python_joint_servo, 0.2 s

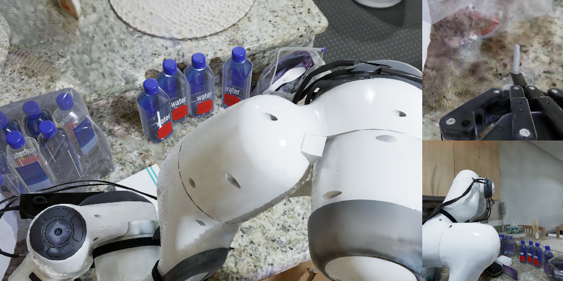R joints 47 35 4 -112 -31 160 -82, 420 522 36, 27 11 -96, -30 -93 -19, 2. Camera 37 410 929, 49 -23 -84, -43 -90 0
arm.servo_j([0.818, 0.602, 0.077, -1.957, -0.547, 2.785, -1.424])
arm.gripper.move(0.002)

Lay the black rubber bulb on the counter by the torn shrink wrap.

arm.servo_j([0.819, 0.602, 0.076, -1.957, -0.547, 2.785, -1.423])
arm.gripper.move(0.042)
